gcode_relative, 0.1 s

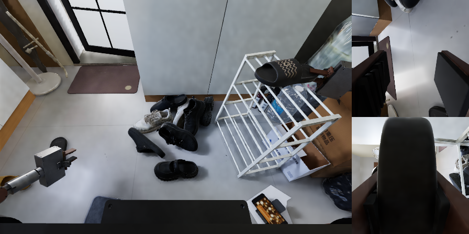R 706 -555 536, 40 92 0, 0 0 -100, 23. L 484 500 234, 76 -33 -56, -56 10 -82, 36. Base. Camera 153 -1 990, 59 0 -81, 0 -100 0

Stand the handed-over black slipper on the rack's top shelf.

T1 G91 G1 X0.0 Y0.0 Z0.0 A0.0 B0.0 C0.0 S0.0
T2 G91 G1 X-5.8 Y25.5 Z-14.0 A0.7 B0.7 C4.1 S35.5
